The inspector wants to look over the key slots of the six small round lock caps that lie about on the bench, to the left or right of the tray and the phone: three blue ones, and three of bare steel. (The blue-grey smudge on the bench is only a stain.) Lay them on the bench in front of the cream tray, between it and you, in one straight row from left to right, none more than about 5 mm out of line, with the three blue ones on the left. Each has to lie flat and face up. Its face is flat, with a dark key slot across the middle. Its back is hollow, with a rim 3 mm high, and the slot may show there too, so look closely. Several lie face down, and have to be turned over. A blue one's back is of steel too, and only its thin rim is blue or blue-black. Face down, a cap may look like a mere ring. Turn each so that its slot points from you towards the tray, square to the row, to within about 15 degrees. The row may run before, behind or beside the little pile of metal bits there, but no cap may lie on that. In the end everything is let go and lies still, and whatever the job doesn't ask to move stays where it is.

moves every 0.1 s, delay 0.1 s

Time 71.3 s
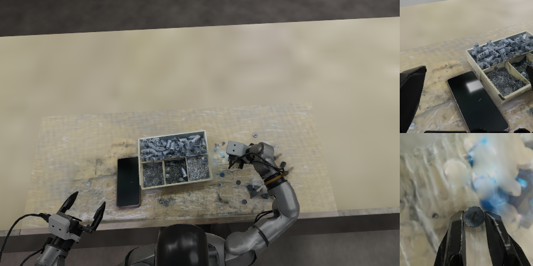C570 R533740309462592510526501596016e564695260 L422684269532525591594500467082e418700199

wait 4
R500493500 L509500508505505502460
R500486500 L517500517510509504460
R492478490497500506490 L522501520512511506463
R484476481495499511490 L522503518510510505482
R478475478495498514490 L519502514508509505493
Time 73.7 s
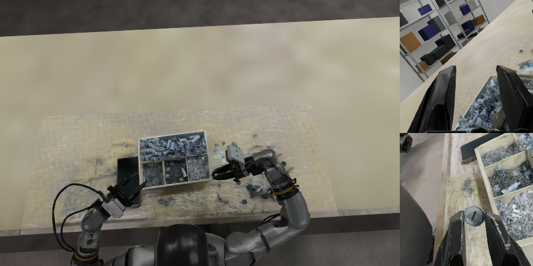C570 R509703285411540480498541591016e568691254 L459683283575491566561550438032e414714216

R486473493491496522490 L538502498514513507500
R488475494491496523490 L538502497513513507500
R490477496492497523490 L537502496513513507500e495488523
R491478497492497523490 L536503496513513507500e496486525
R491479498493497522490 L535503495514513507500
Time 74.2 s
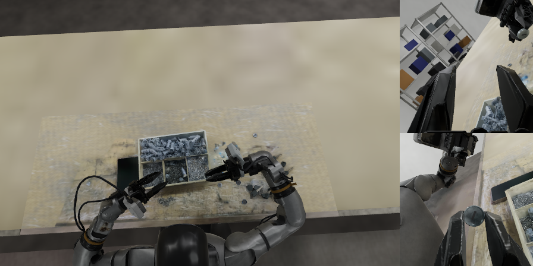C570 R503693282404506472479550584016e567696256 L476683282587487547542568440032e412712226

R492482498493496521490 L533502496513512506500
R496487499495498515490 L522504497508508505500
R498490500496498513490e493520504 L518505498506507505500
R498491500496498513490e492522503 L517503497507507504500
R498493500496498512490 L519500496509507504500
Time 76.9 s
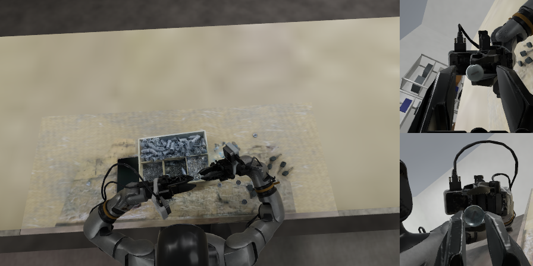C570 R499685282416455469449546572016e559715258 L496684278598491517515589457032e417711249

L507505509
L505504507
L505503506
L506503506
L506502505
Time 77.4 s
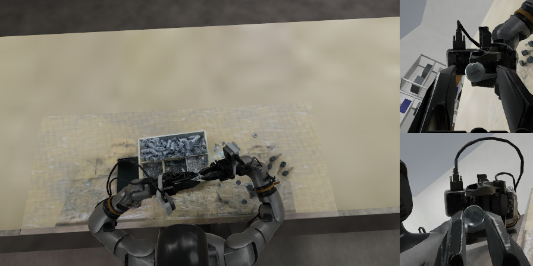C570 R499685282416455469449546572016e559715258 L499685281598491517515589457032e420712252

L503502504
L501502502
hold
L501500501
L501500500499500500478
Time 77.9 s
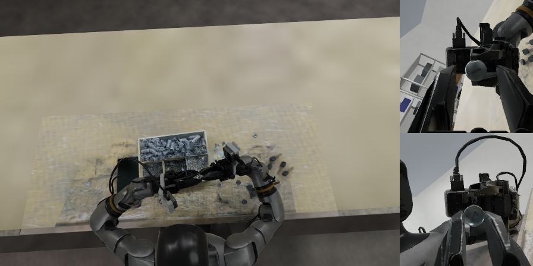C570 R499685282416455469449546572016e559715258 L500686282598492517515589457032e421713253

L500500500500500500478
L500500500500500500488
L500500500500500500494
L500500500500500500494
L500500500500500500494
L500500500500500500504
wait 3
R500500500500500500515
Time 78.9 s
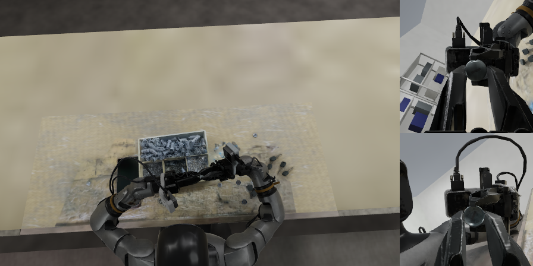C570 R499685282416455469448546572016e559715258 L500686282598492517515589457016e421713253

R500500500500500500515
R500500500500500500511
hold
hold
hold
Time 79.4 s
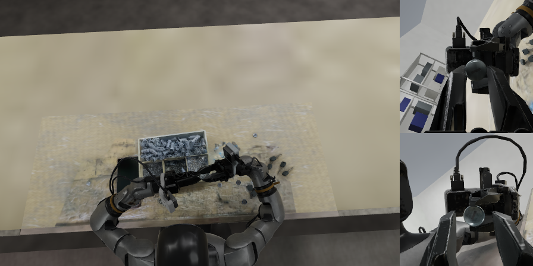C570 R499685282416455469448546572030e559715258 L500686283598492517515589457016e420712253

hold
R506501504 L498500498
R512501508 L495500497
R509512506502502491500 L495503494496499505500
R503522501503504483500 L496506491491499510500
R501529497504504478500 L498511491487499514500
R502531495505503477500e509493492 L498514492486499514500
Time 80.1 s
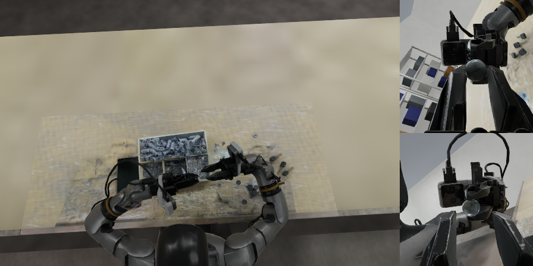C570 R502689283411465470456549575030e561712257 L499687281598501520508588452016e418709251

R505532496505504477500e509492491 L498517493486498515500
R508531498506504477500 L498518494486498515500
R512530499506505477500 L499520495486498515500
R514531499506504477500 L498523496485498515500
R516532500505504477500 L498525496485498515500
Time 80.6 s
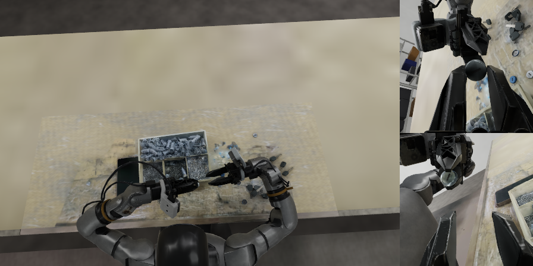C570 R506702282403499474478555581030e566708253 L498694278594527520490578438016e417701251

R516530501506504478500 L498526496484497515500
R518530502506505478500 L498527495484497516500
R519529502506504478500 L498528494485497516500
R521527503506504477500 L497529494485497516500
R522526503506505477500 L496530494485497516500
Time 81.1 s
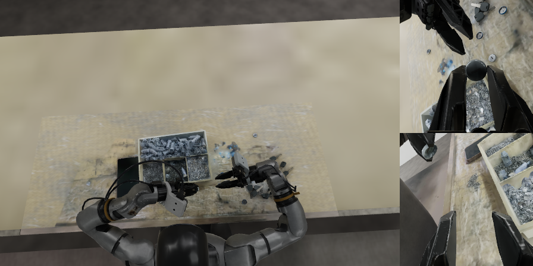C570 R514716282409536482503550587030e570701248 L497706276582555515475559423016e419695256

R522525504505505477500 L496530493485497516500
R522524505506505477500 L496530492485497516500
R522522506506505477500 L495530490485497516500
R523521506506506477500 L495530489485497516500
R523520506505506477500 L494529487486497516500
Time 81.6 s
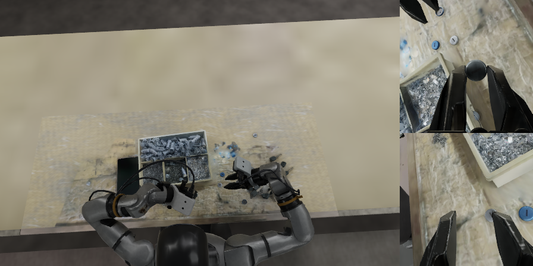C570 R522725283423563491521539590030e571696245 L496717272568573506467538413016e423693261

R523519506505506476500 L493529485486496516500
R522517506505506476500 L492528484487496516500
R521514506505506478500 L492526482487497515500
R516510504504504484500 L494518488491498511500
R514508504503504486500 L494515489493498509500
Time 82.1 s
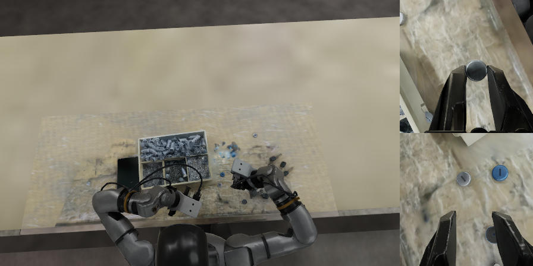C570 R529731285446584500536523590030e572691244 L494728265550586493464513408016e430692267

R512506504503504487500 L495512490494498508500
R512506504503504488500 L496511489494498508500e506492503
R512506503502504490500 L496510490494498507500e504489502
R511505504502504491500 L497508491494498505500
R509503504502503493500 L498507493495499503500
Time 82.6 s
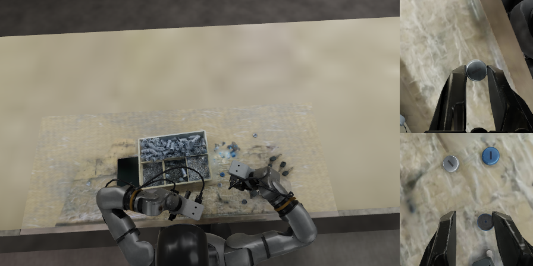C570 R532733285460591505541513590030e571690246 L491734261540591487466501406016e433691269

R509503504502504492500 L500506497
R509504504503504489500 L500507499
R510504504503504487500 L501508499e499499499
R510505503503504487500 L501507500e499497499
R509504502502504492500 L501505501
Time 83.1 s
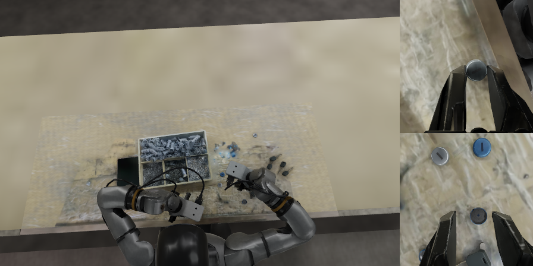C570 R534734286472596509544504589030e570690248 L491736260538591485466499406016e433691269

R507503502501503495500 L501503500
R506501503501503498500 L502501501
R505500504501502498500 L501500501
R505500503
R505500503
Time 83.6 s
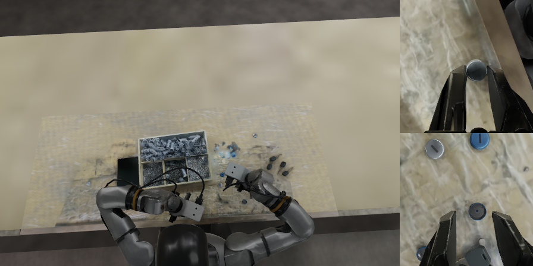C570 R535735286475596510545503589030e570690248 L491737260538591485466499406016e433690269

R504500502
R503500502
hold
hold
hold
